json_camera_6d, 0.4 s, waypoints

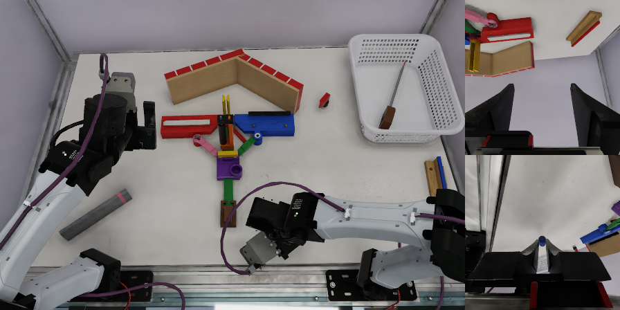R 153 165 913, 1 25 97, -59 -78 21, 15. L -228 -61 847, 0 -47 88, -100 -6 -3, 83. Camera 929, -3 -50 -87
{"right": {"position": [0.153, 0.165, 0.913], "rotation": [-0.807, 0.575, -0.137, -0.590, -0.780, 0.208], "gripper": 0.015}, "left": {"position": [-0.228, -0.061, 0.847], "rotation": [-0.065, 0.881, 0.469, -0.998, -0.055, -0.034], "gripper": 0.083}}

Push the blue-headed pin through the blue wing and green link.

{"right": {"position": [0.118, 0.127, 0.920], "rotation": [-0.928, 0.348, -0.135, -0.358, -0.932, 0.051], "gripper": 0.000}, "left": {"position": [-0.271, -0.020, 0.806], "rotation": [-0.051, 0.929, 0.366, -0.996, -0.076, 0.054], "gripper": 0.084}}
